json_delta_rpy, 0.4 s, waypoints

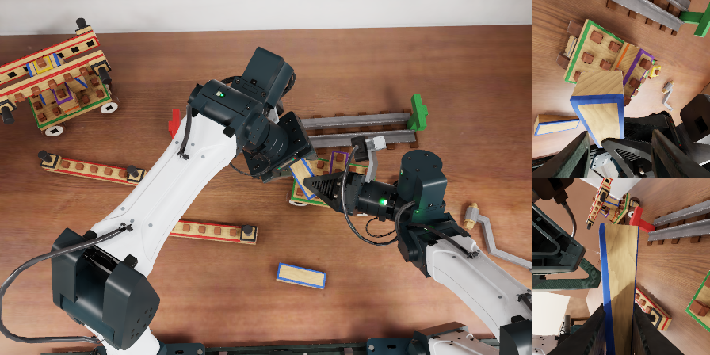R 290 -54 181, 38 89 -26, 30 -38 -87, 19. L 315 -29 216, 2 -52 -85, 33 -80 50, 50. Camera 31 29 898, 35 0 -94, -3 -100 -1

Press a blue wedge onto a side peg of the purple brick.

{"right": {"position": {"x": 0.3, "y": -0.2, "z": -0.7}, "rotation": {"roll": -0.1, "pitch": 0.1, "yaw": -0.1}, "grip": 0.00}, "left": {"position": {"x": -6.5, "y": -2.1, "z": -22.6}, "rotation": {"roll": 1.5, "pitch": 1.9, "yaw": 0.5}, "grip": 0.52}}
